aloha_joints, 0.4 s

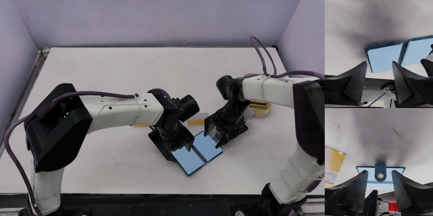R joints 15 99 57 -48 -6 71, 246 -187 18, -4 10 -99, -83 -56 -3, 50. L joints -58 115 82 -46 1 -92, 191 -64 30, 9 -15 -98, 55 -82 17, 56. Camera -123 2 705, 59 -2 -80, -3 -100 0
[-1.010, 2.012, 1.425, -0.803, 0.010, -1.599, 0.61, 0.255, 1.733, 0.987, -0.842, -0.099, 1.238, 0.54]

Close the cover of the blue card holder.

[-1.010, 2.046, 1.426, -0.797, 0.003, -1.598, 0.62, 0.251, 1.758, 0.982, -0.843, -0.108, 1.250, 0.53]
